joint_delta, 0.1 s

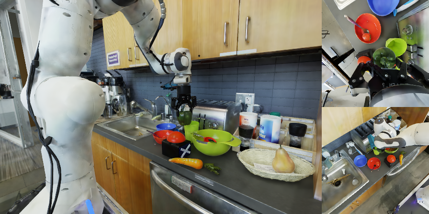R joints 10 13 -7 -116 -4 125 120, 573 20 171, -7 -7 -100, 91 -42 -3, 78. Camera -118 -438 382, 73 66 -19, 67 -74 -4

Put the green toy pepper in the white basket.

R440447472464511487302460
